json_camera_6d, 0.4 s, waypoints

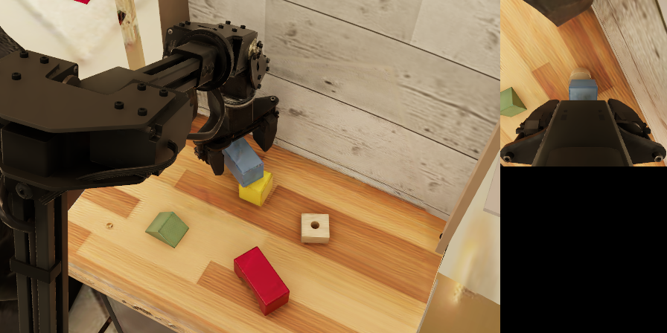R -13 -18 714, 0 56 83, 84 -46 30, 50. Camera 636, 0 -56 -83
{"arm": {"position": [-0.013, -0.018, 0.714], "rotation": [-0.549, -0.694, 0.466, 0.836, -0.459, 0.302], "gripper": 0.050}}

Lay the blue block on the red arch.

{"arm": {"position": [-0.013, -0.015, 0.716], "rotation": [-0.552, -0.687, 0.472, 0.834, -0.456, 0.312], "gripper": 0.051}}
